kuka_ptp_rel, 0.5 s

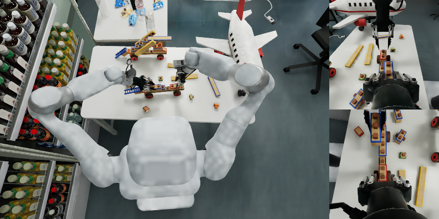R joints 60 61 -114 87 64 -19 -48, 513 -127 124, -1 25 -97, 100 3 0, 42. L joints -52 -51 106 -95 -76 5 36, 487 12 146, 3 -70 -71, -100 -4 0, 31. Camera -27 -25 1216, 32 -1 -95, -6 -100 -1

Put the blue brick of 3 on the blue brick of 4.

R: GRIP(41.2)
L: PTP_REL {A1 2.14, A2 -2.06, A3 -0.61, A4 1.86, A5 -0.12, A6 -1.06, A7 -0.62}
L: GRIP(0.0)
